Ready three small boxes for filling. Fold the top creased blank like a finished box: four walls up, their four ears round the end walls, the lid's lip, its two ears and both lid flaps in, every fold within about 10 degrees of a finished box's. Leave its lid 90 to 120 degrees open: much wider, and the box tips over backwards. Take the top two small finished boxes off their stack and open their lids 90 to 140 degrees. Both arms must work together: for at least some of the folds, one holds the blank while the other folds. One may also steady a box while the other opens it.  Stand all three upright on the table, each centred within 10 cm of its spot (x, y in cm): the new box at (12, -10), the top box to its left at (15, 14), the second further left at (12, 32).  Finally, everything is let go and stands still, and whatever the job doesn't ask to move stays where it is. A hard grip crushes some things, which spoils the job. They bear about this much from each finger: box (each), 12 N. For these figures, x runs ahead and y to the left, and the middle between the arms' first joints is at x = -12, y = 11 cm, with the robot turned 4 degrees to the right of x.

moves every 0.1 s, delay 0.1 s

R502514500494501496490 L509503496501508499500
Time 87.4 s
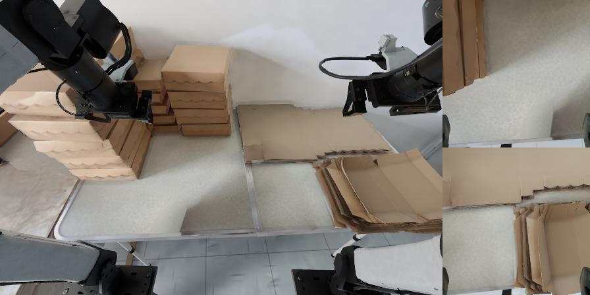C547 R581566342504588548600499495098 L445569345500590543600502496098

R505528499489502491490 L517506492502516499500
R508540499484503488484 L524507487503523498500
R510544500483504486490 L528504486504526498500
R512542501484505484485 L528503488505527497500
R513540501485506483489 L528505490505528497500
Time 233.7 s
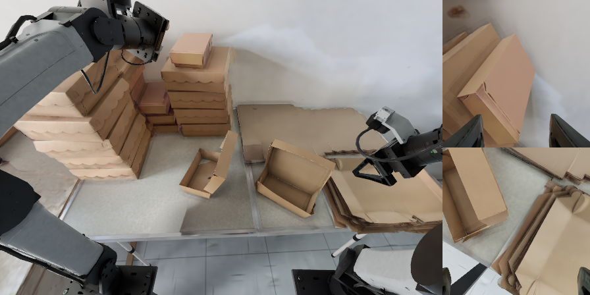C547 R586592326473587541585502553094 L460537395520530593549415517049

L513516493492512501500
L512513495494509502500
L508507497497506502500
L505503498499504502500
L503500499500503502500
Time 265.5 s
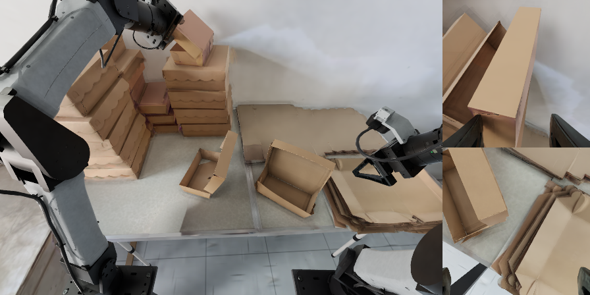C547 R586592326473587541585502553094 L469538408529538588566426510049

L501516509497501500495
L501517509496501500495
L501518509496501500495
L500518508496501500495
L500514506497500500495
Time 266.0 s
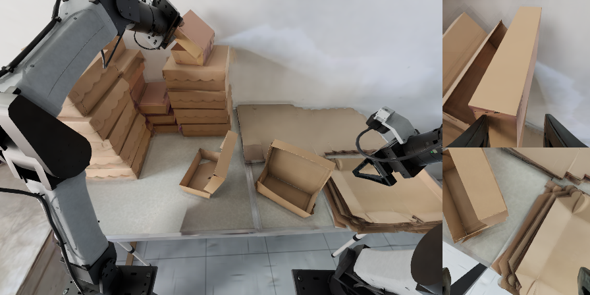C547 R586592326473587541585502553094 L469539409529538588566426511040

L500508503498500500495
L501505501499500500495
L500503501499500500495
L500503500499500500495
L500502500499500501495
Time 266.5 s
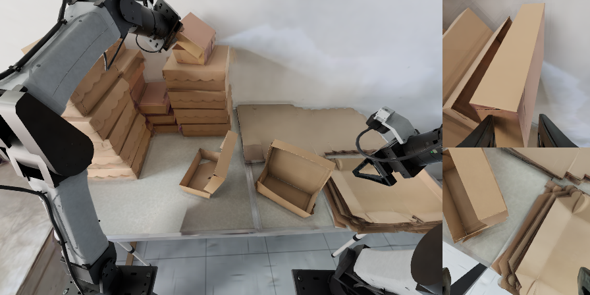C547 R586592326473587541585502553094 L469541410529540587566426512032

L500501500500500501495
L500501500500500501495
L499500499500500501495
L499500499500500500495
hold
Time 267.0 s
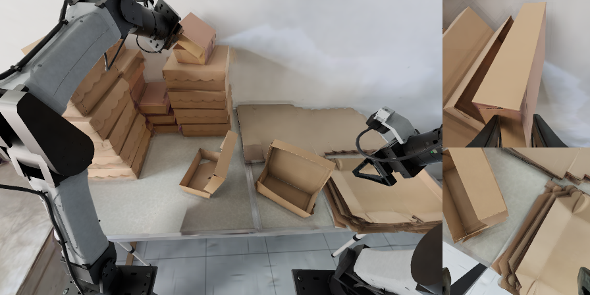C547 R586592326473587541585502553094 L469542410529540587566426512023

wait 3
L500498499
L500498499
L500497499
L500497499
L500496499
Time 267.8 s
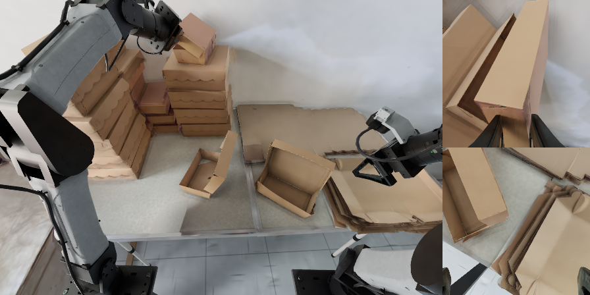C547 R586592326473587541585502553094 L469543410529541586566426512022

L500496499
L500496499
L500497499
L500496499
L500497499
L500497499
L500497499
L500497499
L500497499
L500498499
L500498499
L500497499
L500498499
L500498499
L500498499
L500498499
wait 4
L497501500499501495529
L495503499498501490529
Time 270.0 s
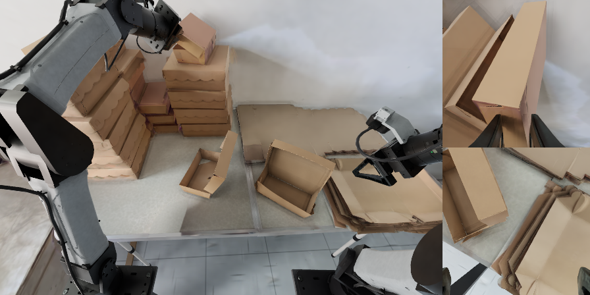C547 R586592326473587541585502553094 L469542410530540587566426512035

L493505500497502486515
L494508503496502484500
L500507506497502487500
L505508508498502492500
L508508509498502495500
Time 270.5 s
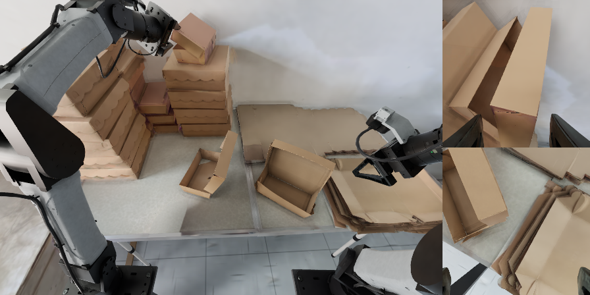C547 R586592326473587541585502553094 L466542410535538586555418513050

L507510511498501497500
L507513513
L507514515
L507516514497501499495
L506517512497501500495
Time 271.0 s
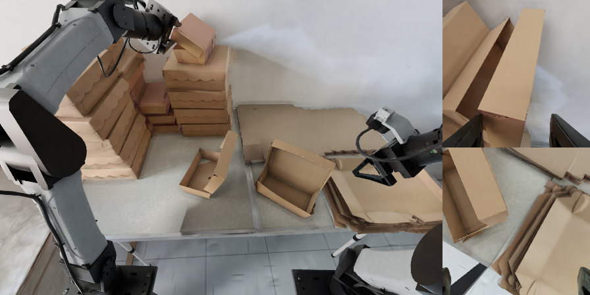C547 R586592326473587541585502553094 L467541412537535586553416512049

L506515510497501500495
L506514509497501500495
L505514509497500500495
L505515509
L503515508
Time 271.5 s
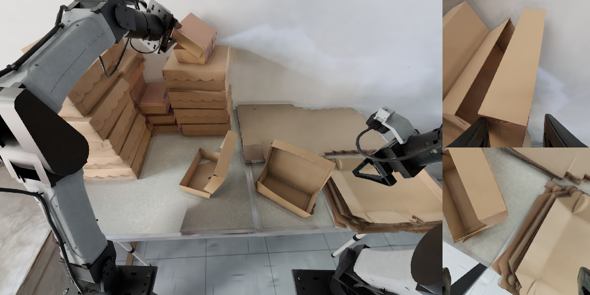C547 R586592326473587541585502553094 L467543413537536586553416513040

L502510505
L501502502
L500498499501500499495
L500497499501500499495
L500499499500500500495
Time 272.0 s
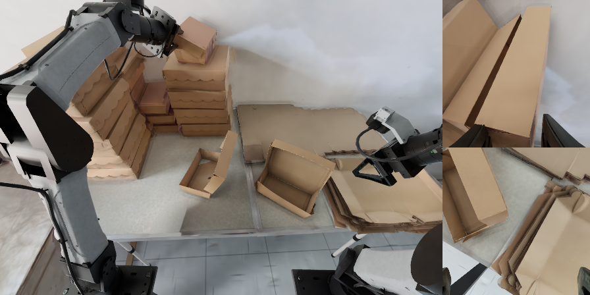C547 R586592326473587541585502553094 L467545415537538585553416514037

L500500499500500500495
L500500499500500500495
L500500499500500500495
hold
hold
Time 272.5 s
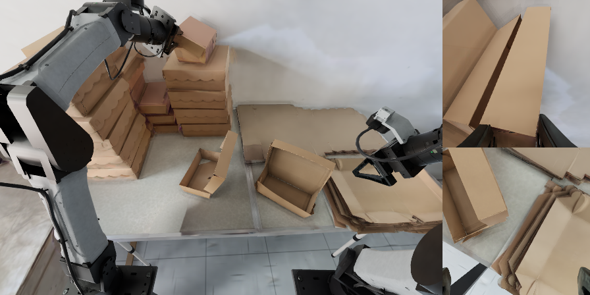C547 R586592326473587541585502553094 L467545415537538585553416514032

L500500499500500500508
hold
hold
hold
hold
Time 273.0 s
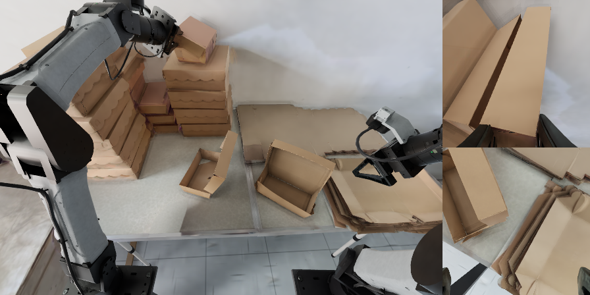C547 R586592326473587541585502553094 L467545415537537585553416514032

hold
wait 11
L501489495500500502500
L502478491501500504500
L503470481502500507500
L502471476503500510500
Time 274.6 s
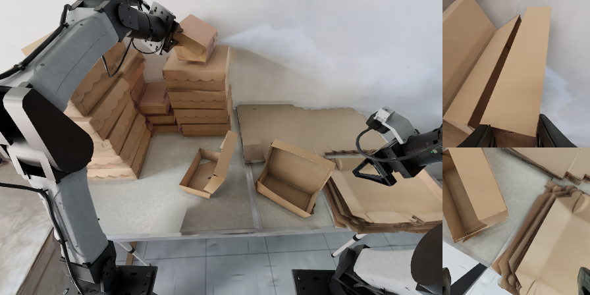C547 R586592326473587541585502553094 L468541412538538585553416513032

L498487469501499513500
L494493462502498514500
L492491457504498515500
L492490470505498512500
L493489474506498512500
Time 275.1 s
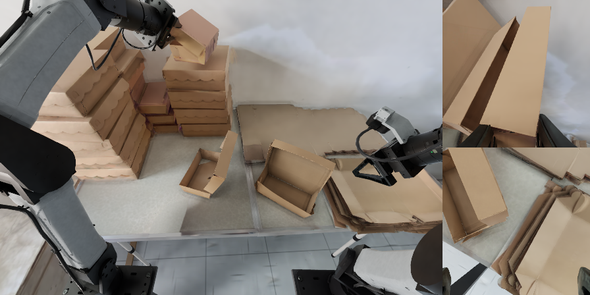C547 R586592326473587541585502553094 L470535396534541584564424512032

L493496474504498513500
L494501468503498515500
L495497476503498512500
L492493474504497512500
L491494472505497513500
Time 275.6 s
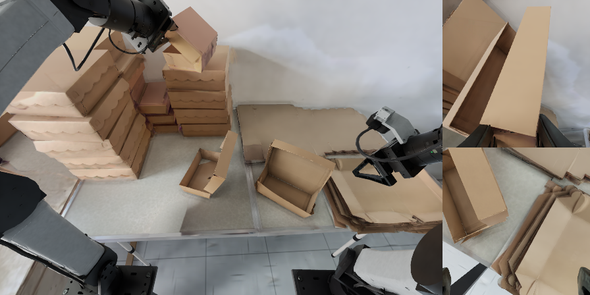C547 R586592326473587541585502553094 L469532382530542586573432508032

L492498465503497515500
L493498475503497512500
L492495475504496512500
L491500474503496513500
L492502468502496515500
